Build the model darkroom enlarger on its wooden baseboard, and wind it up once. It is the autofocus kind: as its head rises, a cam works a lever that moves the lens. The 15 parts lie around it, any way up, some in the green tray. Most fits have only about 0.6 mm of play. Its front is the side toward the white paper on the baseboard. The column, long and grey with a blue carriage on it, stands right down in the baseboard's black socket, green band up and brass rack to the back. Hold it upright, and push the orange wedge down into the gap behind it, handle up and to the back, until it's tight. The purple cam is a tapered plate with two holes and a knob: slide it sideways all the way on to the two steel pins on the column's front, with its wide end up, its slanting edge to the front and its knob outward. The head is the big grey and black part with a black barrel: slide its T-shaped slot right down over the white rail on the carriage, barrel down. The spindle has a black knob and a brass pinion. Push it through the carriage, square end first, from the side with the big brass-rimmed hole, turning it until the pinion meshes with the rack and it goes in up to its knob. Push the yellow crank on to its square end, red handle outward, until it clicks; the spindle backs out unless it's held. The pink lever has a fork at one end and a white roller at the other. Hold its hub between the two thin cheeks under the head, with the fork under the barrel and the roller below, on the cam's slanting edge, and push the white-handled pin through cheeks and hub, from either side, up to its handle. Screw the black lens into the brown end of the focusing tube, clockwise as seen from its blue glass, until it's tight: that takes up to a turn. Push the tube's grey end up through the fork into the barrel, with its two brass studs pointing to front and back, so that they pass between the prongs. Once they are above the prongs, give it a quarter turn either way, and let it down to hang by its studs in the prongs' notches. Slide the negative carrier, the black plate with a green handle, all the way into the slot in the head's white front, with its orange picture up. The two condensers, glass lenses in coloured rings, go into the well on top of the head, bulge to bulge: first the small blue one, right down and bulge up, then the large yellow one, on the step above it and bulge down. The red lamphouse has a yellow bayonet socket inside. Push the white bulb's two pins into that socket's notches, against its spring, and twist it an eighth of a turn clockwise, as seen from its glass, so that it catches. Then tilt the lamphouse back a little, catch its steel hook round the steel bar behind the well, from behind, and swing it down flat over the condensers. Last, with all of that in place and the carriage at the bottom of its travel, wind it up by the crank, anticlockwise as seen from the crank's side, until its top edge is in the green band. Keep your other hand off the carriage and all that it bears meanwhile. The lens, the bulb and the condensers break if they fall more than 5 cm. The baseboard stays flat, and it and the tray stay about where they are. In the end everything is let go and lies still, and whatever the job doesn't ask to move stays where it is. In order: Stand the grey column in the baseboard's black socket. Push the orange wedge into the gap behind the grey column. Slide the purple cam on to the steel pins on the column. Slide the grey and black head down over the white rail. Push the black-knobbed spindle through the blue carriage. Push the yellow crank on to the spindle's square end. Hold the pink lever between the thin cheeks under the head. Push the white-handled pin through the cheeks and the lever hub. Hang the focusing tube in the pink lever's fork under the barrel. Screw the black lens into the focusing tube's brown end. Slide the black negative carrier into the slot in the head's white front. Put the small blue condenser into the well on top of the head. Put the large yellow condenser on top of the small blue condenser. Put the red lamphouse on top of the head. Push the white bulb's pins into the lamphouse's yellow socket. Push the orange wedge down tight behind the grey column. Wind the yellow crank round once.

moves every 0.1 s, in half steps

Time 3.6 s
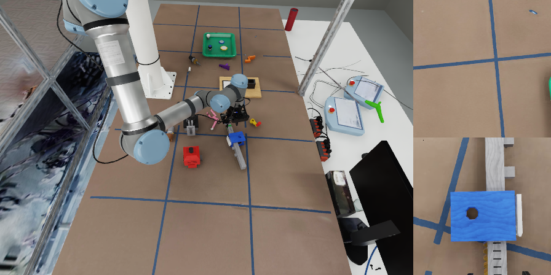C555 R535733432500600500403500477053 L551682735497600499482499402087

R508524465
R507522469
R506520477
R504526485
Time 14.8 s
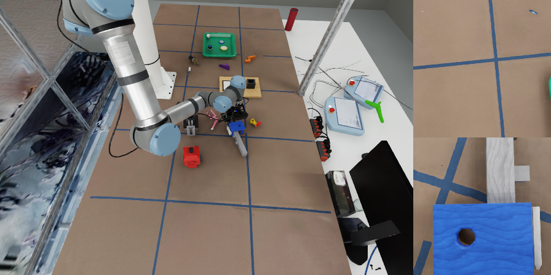C555 R536746446500600500404500472031 L551682735497600499482499402087

R500466498
R500448498
R500446498
R500450498
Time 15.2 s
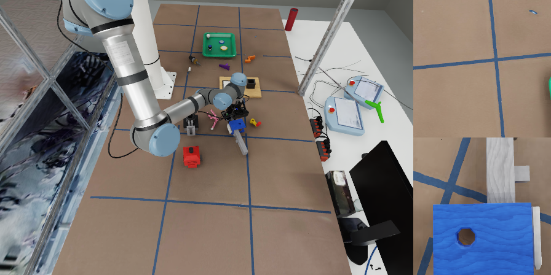C555 R536741446500600500404500472031 L551682735497600499482499402087

R500464498
R500476498
R500486498
R500492498
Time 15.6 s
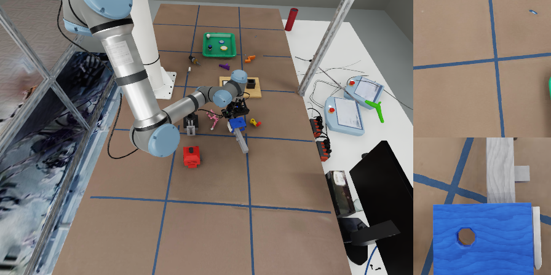C555 R536738446500600500404500472031 L551682735497600499482499402087

R500496498
hold
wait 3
R496496502502494502490 L501504490500500500494
R494492505502488504490 L502508480500498500494
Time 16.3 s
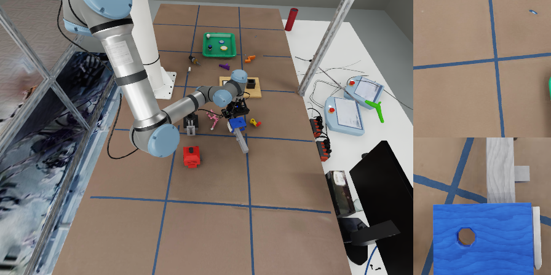C555 R536737446499600500404500472031 L551682735497600499482499402087

R485476514505470510490 L506518447500496498487
R478464520508452515490 L509526419500494496487
R465440534515426523490 L515542378499490494487
R457422547521406528490 L519552345501488494487
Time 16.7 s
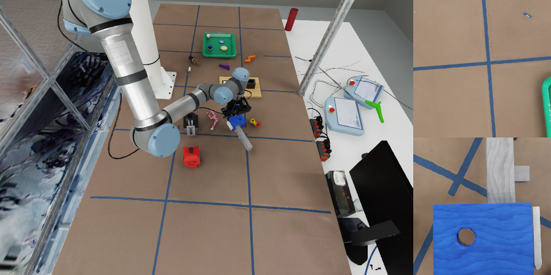C555 R534734448493600502411495455031 L552685726498600500485499401075

R448402558531392531490 L523562319501486494487
R443388567540382532490 L523568300501484492488
R440374575552380531490 L524572290501482492487
R439364583561380528490 L525572284499482492487
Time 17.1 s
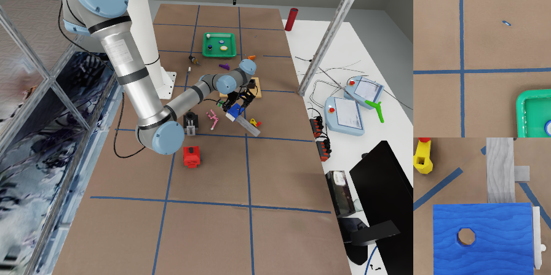C555 R527721455477597510442494418031 L555693704501600500491500400062

R438352593573384522490 L527572280499482492487
R439342603583388519490 L526574278499482492487
R446328618594400514490 L526574278499482492487
R452318632604410511490 L526574278499482492488
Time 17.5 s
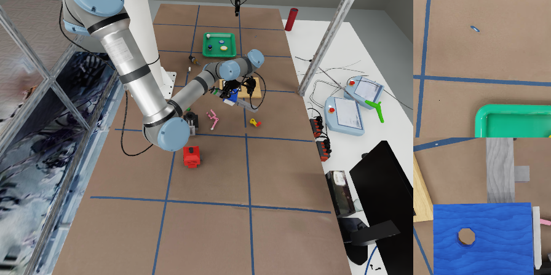C555 R519703467459588525485521403031 L558702678504600501499501400049

R468312648609432506490 L526574278501482490491
R483310661611450506490 L524574278501482490491
R513314672606482509490 L525576280501482490500
R537320679600506515490 L524574278501482492500
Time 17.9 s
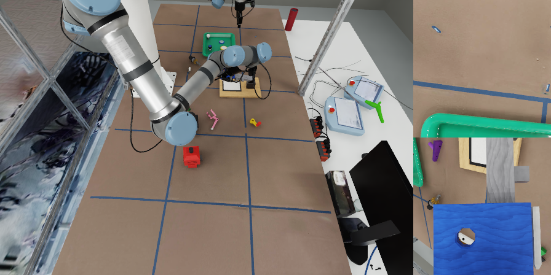C555 R516681485447568550504561421031 L562711651508600502507501400041

R574340683584538529490 L524574278499482492500
R604356682569560545490 L524574278499482492500
R633388673549576563490 L525574282499484492500
R654414660535584581490 L525574284499484492500
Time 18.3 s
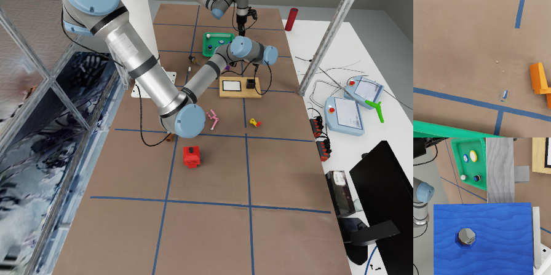C555 R524665504449543575483580442031 L564719629511599502513501401040

R664446639522586594490 L523566304501484492500
R668472623513582605490 L519560325501486494500
R668496603508578614490 L515546364501488494500
R666514587507574620490 L511534396500492496500
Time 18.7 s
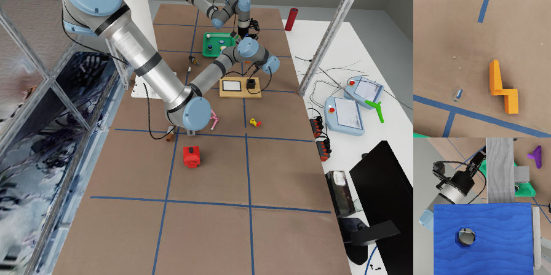C555 R546658522470517594431564467031 L567727604514599503520501402040

R659528571509566618490 L507522433
R651538558508560616490 L504512459
R630542544511550601490 L502506478
R610546534509542587490 L501504488
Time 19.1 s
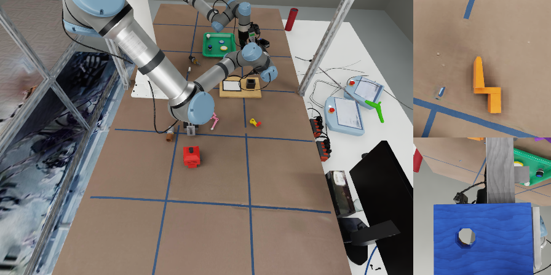C555 R564662529491504600403524490031 L568729598514599503522500402040

R579548524509530563490 L499502494
R552550517507520544490
R529552511505512526490
R515552508503506514490
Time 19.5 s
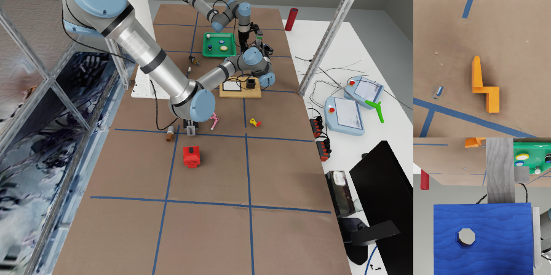C555 R572668530501500600400503501031 L568729598515599503522500402040

R507542507501502508490
R501534508
R499522506
R499514506
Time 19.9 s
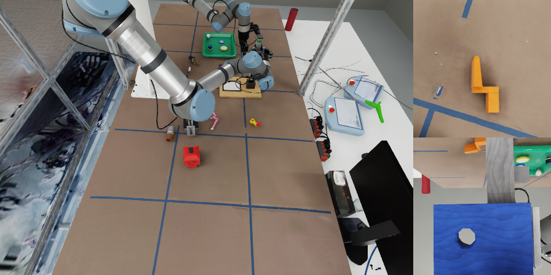C555 R573672530502500600400501502031 L568729598515599503522500402040

R499508506
R499504506
R497502506
R497500506
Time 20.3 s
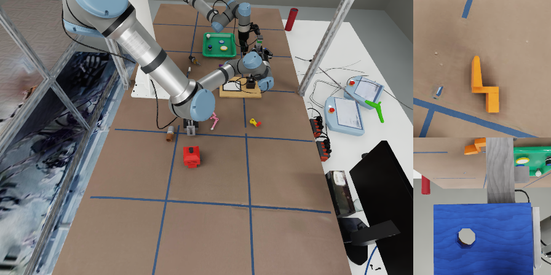C555 R573673530502500600400501502031 L568729598515599503522500402040

R497500506
R498500504
hold
hold
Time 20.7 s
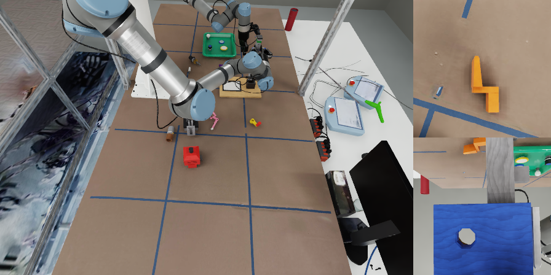C555 R573673531501500600400500501031 L568729598515599503522500402040

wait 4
R502502498
R502508498
R504512496500502500490
R504516496
R504518496
R502518496500502498490
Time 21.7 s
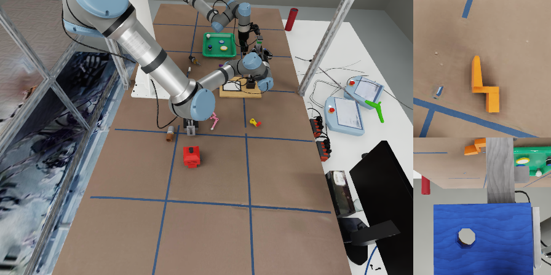C555 R573674531502500600400500502031 L568729598515599503522500402040

R502516496
R502514496
R500512496
R500512496
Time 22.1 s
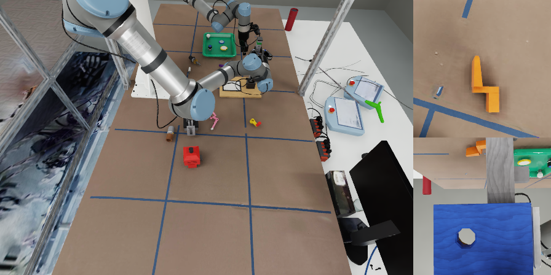C555 R573676531503500600400501503031 L568729598515599503522500402040

R500514498
R500516498
R500518498
R500516498
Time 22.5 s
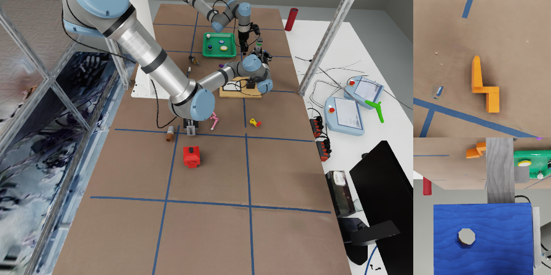C555 R574677531503500600400501503031 L568729598515599503522500402040

R500514498
R498510500
R498508500
R498504500
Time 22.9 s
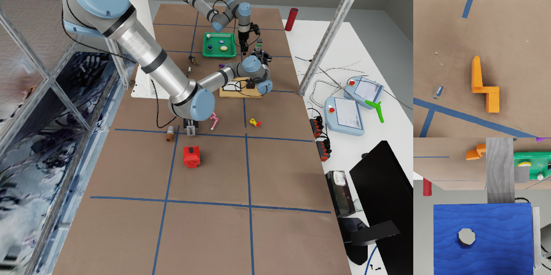C555 R573678531503500600400501503031 L568729598515599503522500402040

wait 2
R500508498
R500512498
R500524498
R500534500
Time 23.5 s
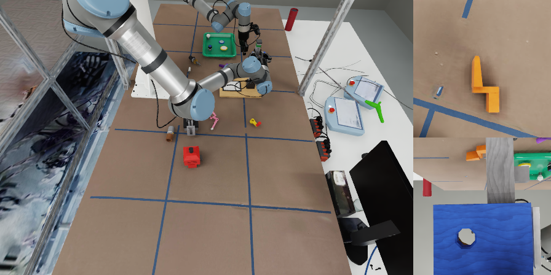C555 R573680530503500600400501503031 L568729598515599503522500402040

R500542500
R500548500
R500542502
R500536502
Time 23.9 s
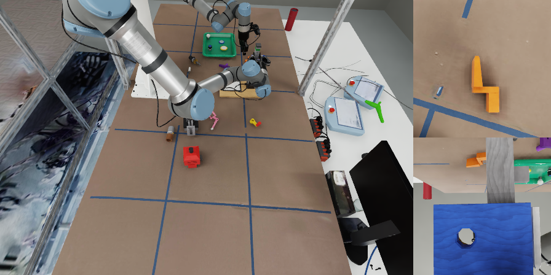C555 R573685530503500600400501503031 L568729598515599503522500402040

R500528502
R500520502
R500514502
R500510502
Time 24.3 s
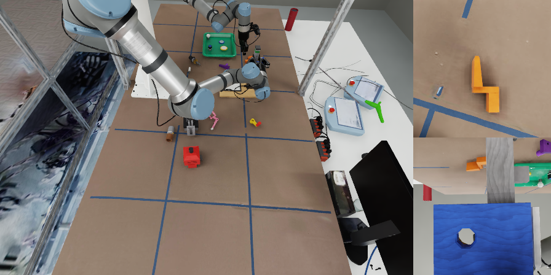C555 R573688530503500600400501503031 L568729598515599503522500402040

R500506502
hold
hold
hold
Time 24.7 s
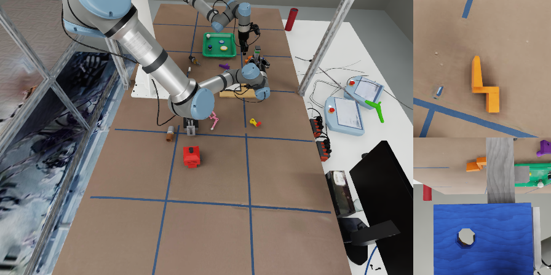C555 R573689530503500600400501503031 L568729598515599503522500402040

hold
L508508501
L514514502
L533534505
L547550507
L551562507
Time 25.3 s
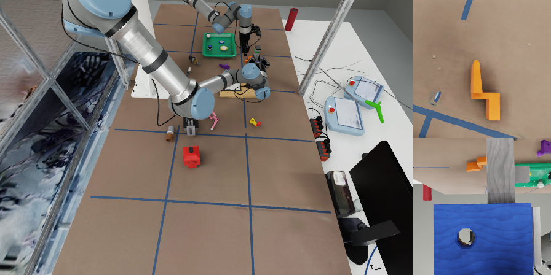C555 R573689531503500600400501503031 L571733598515599503522500402040

L549568509
L539568506
L529566505
L521562504
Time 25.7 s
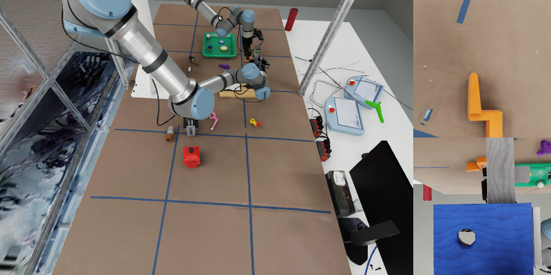C555 R573689531503500600400501503031 L576741599515599503522500402040

L512560501
L508550499
L504542500
L502528498
